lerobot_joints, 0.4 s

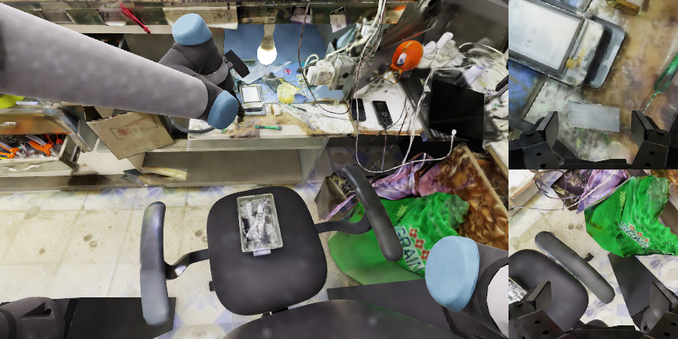R joints -203 -116 116 -89 -91 17, 325 -474 314, -3 -1 -100, -64 -76 2, 85. L joints -223 -51 94 -153 -97 17, 603 56 45, 16 -31 -94, -88 -48 1, 64. Camera 53 38 561, 51 -5 -86, -5 -100 3
{"right_j1.pos": -203.0, "right_j2.pos": -115.9, "right_j3.pos": 116.0, "right_j4.pos": -88.5, "right_j5.pos": -91.0, "right_j6.pos": 16.9, "right_grip.pos": 100, "left_j1.pos": -222.8, "left_j2.pos": -51.3, "left_j3.pos": 94.4, "left_j4.pos": -152.6, "left_j5.pos": -96.9, "left_j6.pos": 17.3, "left_grip.pos": 75}

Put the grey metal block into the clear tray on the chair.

{"right_j1.pos": -203.0, "right_j2.pos": -115.9, "right_j3.pos": 116.0, "right_j4.pos": -88.5, "right_j5.pos": -91.0, "right_j6.pos": 16.9, "right_grip.pos": 100, "left_j1.pos": -222.8, "left_j2.pos": -49.4, "left_j3.pos": 94.0, "left_j4.pos": -154.0, "left_j5.pos": -97.0, "left_j6.pos": 17.3, "left_grip.pos": 71}
